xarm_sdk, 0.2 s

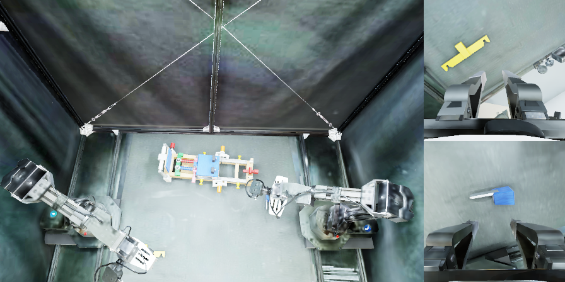R 87 -269 71, 11 -9 -99, 95 -27 13, 45. L -138 214 190, -11 -19 -97, -51 -83 22, 24. Camera -215 28 1236, 44 -2 -90, 1 -100 3
right.set_servo_cartesian([86.5, -269.0, 71.3, 172.8, 3.1, 73.7])
right.set_gripper_position(621)
left.set_servo_cartesian([-137.7, 214.5, 190.2, 167.0, -0.2, -31.3])
left.set_gripper_position(334)

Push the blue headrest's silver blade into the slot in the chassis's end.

right.set_servo_cartesian([85.8, -271.8, 67.1, 171.1, 6.1, 84.1])
right.set_gripper_position(622)
left.set_gripper_position(347)
